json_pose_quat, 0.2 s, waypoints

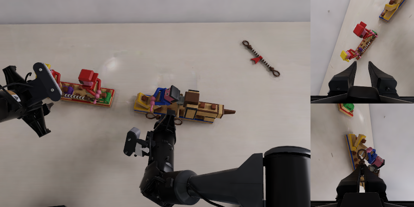R 264 -24 96, 88 -10 -47, 44 -23 87, 7. L 288 276 187, 57 -6 -82, -76 -42 -49, 33. Camera -4 8 698, 47 -1 -88, -2 -100 0
{"right": {"position": [0.264, -0.024, 0.096], "rotation": [0.352, 0.686, 0.513, 0.377], "gripper": 0.007}, "left": {"position": [0.288, 0.276, 0.187], "rotation": [0.135, -0.799, 0.521, -0.268], "gripper": 0.033}}

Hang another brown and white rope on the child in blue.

{"right": {"position": [0.275, -0.023, 0.102], "rotation": [0.351, 0.680, 0.511, 0.391], "gripper": 0.000}, "left": {"position": [0.289, 0.276, 0.186], "rotation": [0.136, -0.799, 0.521, -0.268], "gripper": 0.034}}
